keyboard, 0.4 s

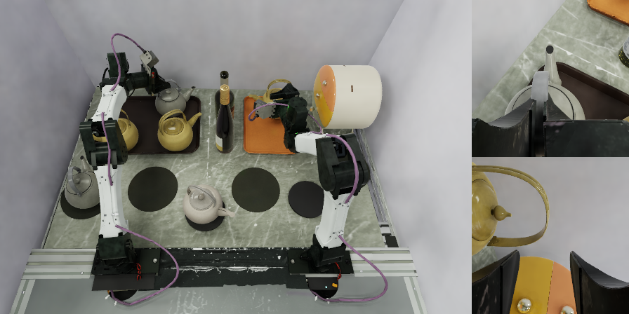R 213 750 745, -20 11 97, -3 -99 11, 50. L -241 782 802, 82 27 50, 53 -3 -85, 5. Camera 925, 3 85 52, 100 -3 0

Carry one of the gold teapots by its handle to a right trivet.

L> r25 s2 x5
